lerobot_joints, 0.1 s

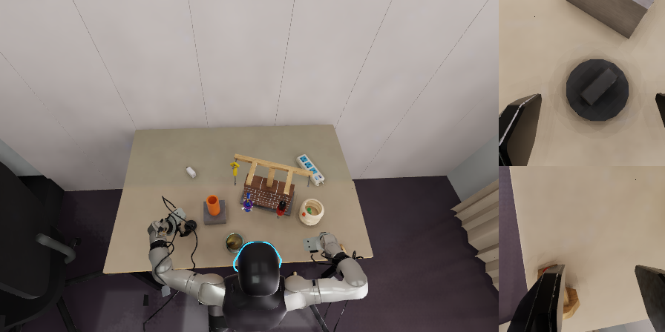R joints -60 -104 80 -22 1 18 47, 239 -306 70, 27 -17 -95, 96 17 24, 49. L joints -46 76 -51 38 -48 4 -62, 298 307 55, 43 -47 -77, -73 -68 0, 80. Camera -128 33 1189, 56 0 -83, 4 -100 3
{"right_j1.pos": -60.2, "right_j2.pos": -104.2, "right_j3.pos": 80.2, "right_j4.pos": -22.0, "right_j5.pos": 1.2, "right_j6.pos": 17.6, "right_j7.pos": 47.1, "right_grip.pos": 60, "left_j1.pos": -45.6, "left_j2.pos": 76.1, "left_j3.pos": -50.7, "left_j4.pos": 38.3, "left_j5.pos": -48.1, "left_j6.pos": 4.4, "left_j7.pos": -62.0, "left_grip.pos": 98}

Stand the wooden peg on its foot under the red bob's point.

{"right_j1.pos": -59.1, "right_j2.pos": -103.2, "right_j3.pos": 81.9, "right_j4.pos": -22.1, "right_j5.pos": -9.5, "right_j6.pos": 20.3, "right_j7.pos": 51.7, "right_grip.pos": 62, "left_j1.pos": -45.6, "left_j2.pos": 76.1, "left_j3.pos": -50.7, "left_j4.pos": 38.3, "left_j5.pos": -48.1, "left_j6.pos": 4.4, "left_j7.pos": -62.0, "left_grip.pos": 98}
